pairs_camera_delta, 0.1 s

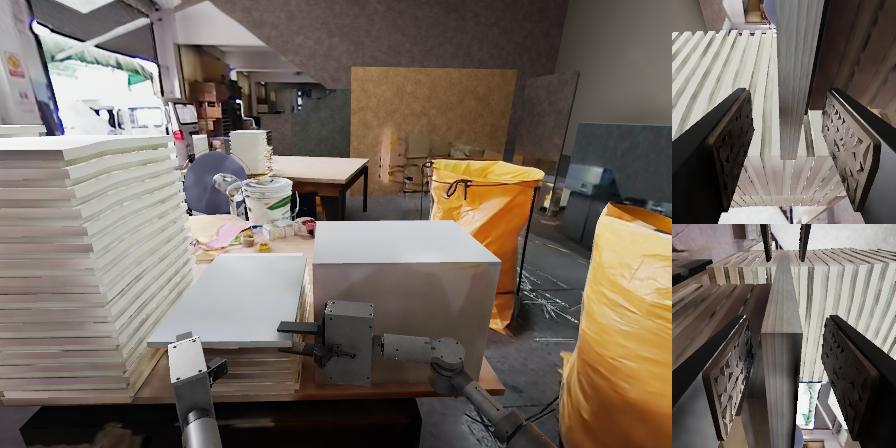R -94 213 604, -99 -5 14, 0 -95 -33, 35. L -268 224 573, -49 -28 83, 0 95 33, 35. Base. Camera 580, 0 -95 -32

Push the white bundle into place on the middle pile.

R: position x=+12 y=+2 z=-2 rotation rx=+0.0 ry=+0.0 rz=-0.1 grip=-1 | L: position x=+5 y=+3 z=-10 rotation rx=+0.1 ry=+2.6 rz=+0.8 grip=-1 | base forward=+0 left=+0 turn_left=+0.0
